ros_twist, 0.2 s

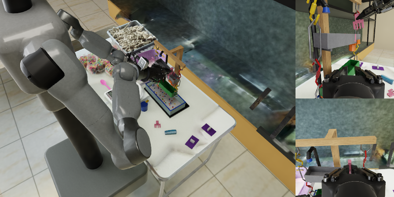R 530 -101 308, 90 5 -44, 4 -100 -5, 8. L 515 -17 170, 48 -86 -18, -88 -48 0, 21. Camera -15 -706 1059, 35 53 -77, 83 -55 0

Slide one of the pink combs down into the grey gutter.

right_twist: {linear: {x: 0.060, y: 0.017, z: -0.027}, angular: {x: 0.09, y: 0.10, z: -0.13}}
right_gripper: {position: 0.000}
left_twist: {linear: {x: 0.000, y: 0.000, z: 0.000}, angular: {x: 0.00, y: 0.00, z: 0.00}}
left_gripper: {position: 0.020}
